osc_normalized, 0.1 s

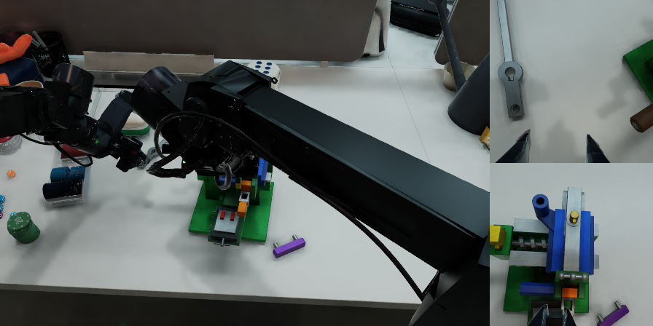R 360 7 201, 62 -11 -78, -7 -99 8, 14. L 463 208 86, 43 -40 -81, -58 -81 9, 39. Camera -32 -36 616, 68 5 -73, 7 -100 0

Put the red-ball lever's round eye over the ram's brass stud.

[0.001, -0.001, -0.037, 0.000, 0.000, 0.000, 1.00, 0.037, 0.034, -0.042, 0.035, 0.009, 0.054, 0.11]
